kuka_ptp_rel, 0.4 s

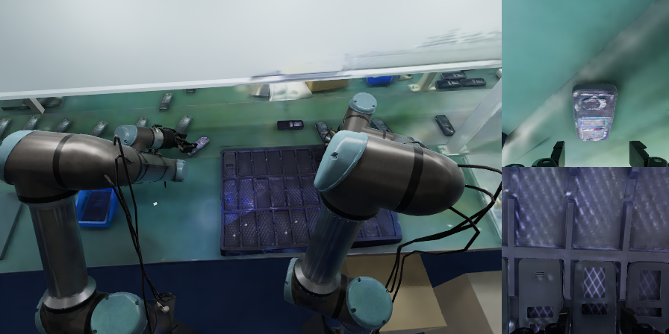R joints 67 -74 115 -135 -87 -26, 547 -376 62, 9 3 -100, -6 100 2, 52. L joints 80 -54 113 -187 -117 30, 669 200 53, 46 -54 -70, 76 65 0, 63. Camera -120 -21 1028, 55 -2 -83, -6 -100 -2

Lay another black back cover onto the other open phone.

R: PTP_REL {A1 0.00, A2 0.00, A3 -0.02, A4 0.02, A5 0.00, A6 -0.08}
R: GRIP(52.3)
L: PTP_REL {A1 0.22, A2 -0.03, A3 0.55, A4 -0.96, A5 0.34, A6 -0.37}
